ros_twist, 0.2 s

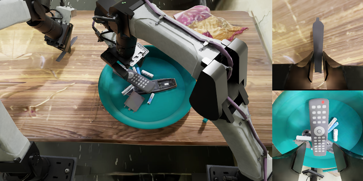R 329 45 90, 11 14 -98, 79 -62 0, 70. L 447 321 53, 37 -12 -92, -33 -94 0, 21. Camera 7 -1 599, 43 5 -90, 5 -100 -2

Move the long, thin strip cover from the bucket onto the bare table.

right_twist: {linear: {x: 0.000, y: 0.002, z: 0.002}, angular: {x: 0.01, y: 0.03, z: 0.00}}
right_gripper: {position: 0.070}
left_twist: {linear: {x: 0.000, y: 0.001, z: 0.005}, angular: {x: 0.00, y: -0.01, z: 0.00}}
left_gripper: {position: 0.000}
